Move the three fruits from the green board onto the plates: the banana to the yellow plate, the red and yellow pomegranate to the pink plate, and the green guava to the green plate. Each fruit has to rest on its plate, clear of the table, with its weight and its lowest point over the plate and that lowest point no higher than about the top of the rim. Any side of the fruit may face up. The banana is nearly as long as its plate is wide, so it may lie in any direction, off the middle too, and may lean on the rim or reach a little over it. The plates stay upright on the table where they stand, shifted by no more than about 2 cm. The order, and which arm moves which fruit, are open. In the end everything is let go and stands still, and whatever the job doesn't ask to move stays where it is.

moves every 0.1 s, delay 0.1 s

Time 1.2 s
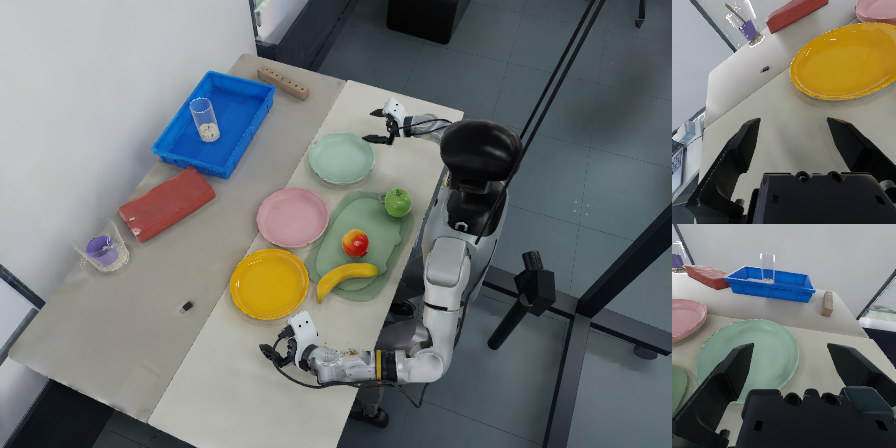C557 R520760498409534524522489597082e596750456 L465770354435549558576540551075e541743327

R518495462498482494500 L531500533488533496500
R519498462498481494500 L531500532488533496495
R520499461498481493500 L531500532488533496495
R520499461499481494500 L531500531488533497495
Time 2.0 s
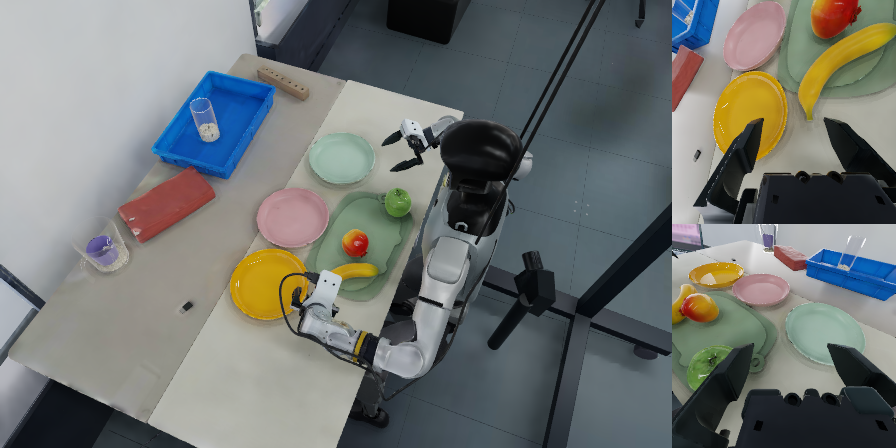C557 R533761467415548478472495596082e610741453 L488769379499572569587534466068e529736328

R520502462499482493500 L531503528487533496495
R518502465500484494500 L531504528486532495495
R517502469500485494500 L531504528486532495500e469495526
R514502476500488495500 L528505524487528495500e472493526
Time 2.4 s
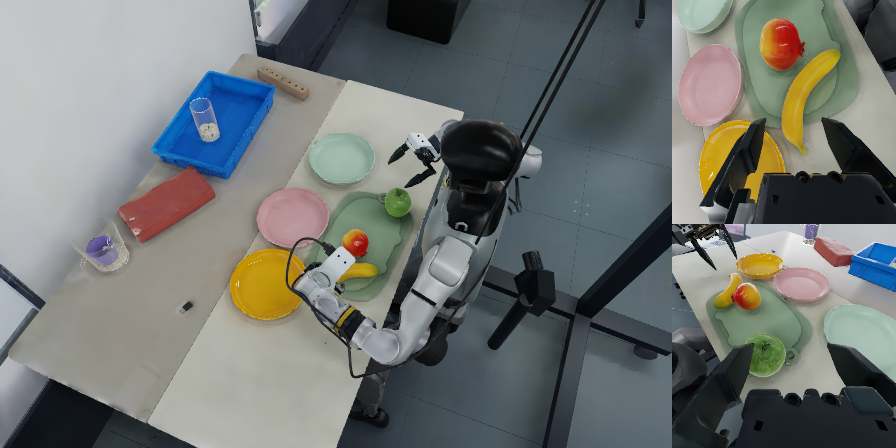C557 R538761453425552459451499587082e614738451 L498769391528580552566524428061e520735335

R512504481500491495500 L526505520488525495500
R509504488500495496500 L519504514492517495500
R508504493500497497500 L510502509495510497500
R506503498 L501501503497503499500e493493505
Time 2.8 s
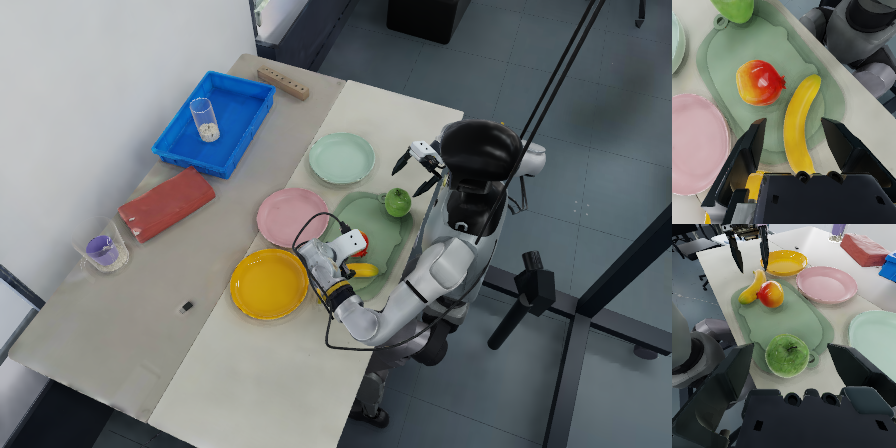C557 R541761447432554451442501582082e615736451 L507770397544583534545512411061e513734343

R504503501 L498499502e495492502
R503503503 L498498502
R503503504 L498498503
R503503504 L497497503
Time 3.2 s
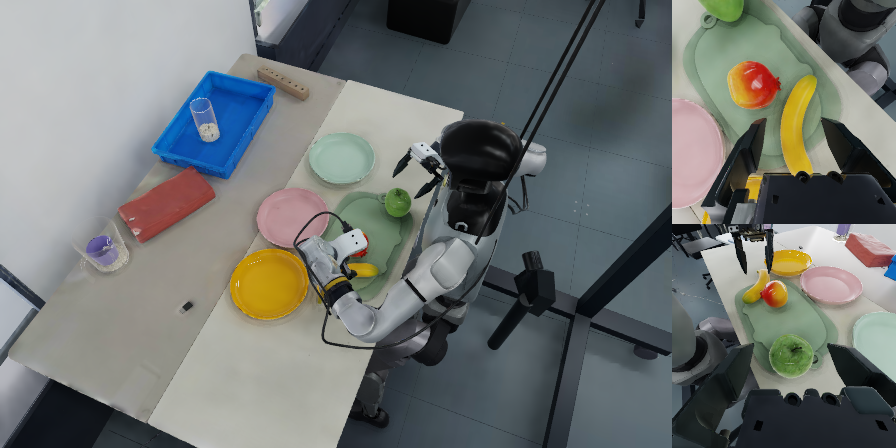C557 R541761446432554450441501581082e615736451 L507771397544584531544510411061e511733343

R503503504 L496496503
R502502504 L496497503
R501501503 L497497502
R501501502 L498498501
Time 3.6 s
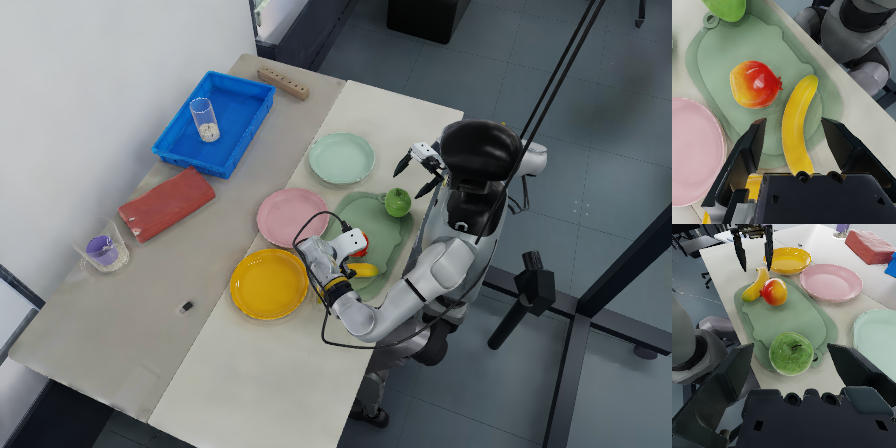C557 R542761447432555451442501582082e615735451 L506771397544584532545511411061e511733344

hold
hold
hold
hold
